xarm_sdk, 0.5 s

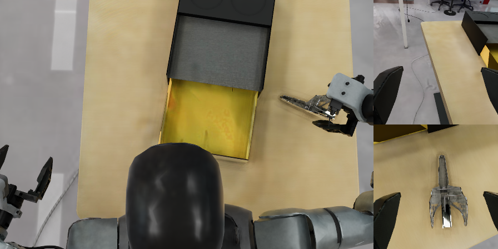R 254 -296 95, 27 53 -80, 88 -47 -1, 82. L 153 285 187, 91 -33 -26, -32 -94 8, 82. Camera 29 0 1027, 20 -1 -98, -4 -100 0
right.set_servo_cartesian([254.2, -295.7, 95.3, -179.1, -36.5, 61.6])
right.set_gripper_position(850)
left.set_servo_cartesian([153.4, 284.8, 187.5, 163.8, -74.3, -3.1])
left.set_gripper_position(850)

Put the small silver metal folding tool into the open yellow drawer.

right.set_servo_cartesian([264.1, -297.5, 93.4, -180.1, -36.2, 64.5])
